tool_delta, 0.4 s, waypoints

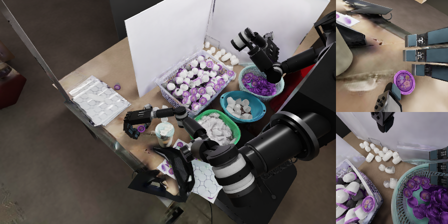R 558 962 1040, -60 61 52, -44 -79 43, 114, tips -112 -40 144, -161 -173 131, -136 -196 130, -110 -214 123. L -163 1171 577, 21 91 -37, -81 -5 -59, 32, tips -107 63 133, -112 116 124, -76 120 128, -54 141 122. Camera 1208, 0 86 51, 100 0 0

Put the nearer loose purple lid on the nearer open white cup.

R500500500500500500500i500500500m501501500r501501500 L510499480501499501499t500500500i500500501m500500500r500500500
